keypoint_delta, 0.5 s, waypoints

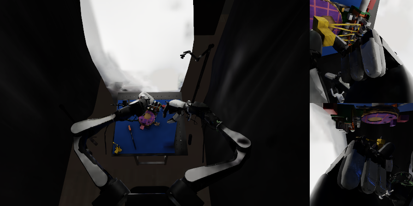R 74 1039 534, -82 19 -55, 54 -7 -84, 27, tips 47 100 66, 49 47 72, 27 75 4, 40 74 -11, 54 71 -26. L -78 1031 580, 18 94 -30, 43 20 88, 17, tips 31 -96 70, 28 -55 72, 13 -73 13, 26 -76 -3, 41 -77 -14. Camera 1206, 0 85 53, 100 0 0

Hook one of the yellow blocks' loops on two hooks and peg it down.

R501499500497502505501501498t500498500i500501500 L497516495494499497511506525t500500500m500500500
